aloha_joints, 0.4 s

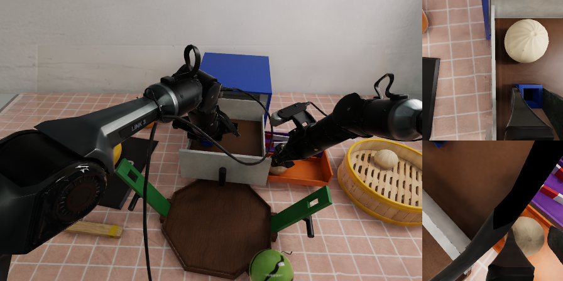R joints 12 111 -75 29 33 -44, 443 -145 68, 38 34 -86, 59 -81 -7, 45. L joints -33 128 -113 12 55 -29, 482 34 96, 44 -7 -90, -15 -99 0, 28. Camera 15 33 510, 74 -1 -67, -1 -100 1
[-0.569, 2.235, -1.978, 0.214, 0.963, -0.505, 0.28, 0.216, 1.945, -1.305, 0.501, 0.583, -0.764, 0.46]

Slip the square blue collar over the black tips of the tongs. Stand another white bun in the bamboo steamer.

[-0.564, 2.237, -1.974, 0.208, 0.964, -0.502, 0.22, 0.216, 1.953, -1.293, 0.515, 0.577, -0.773, 0.30]
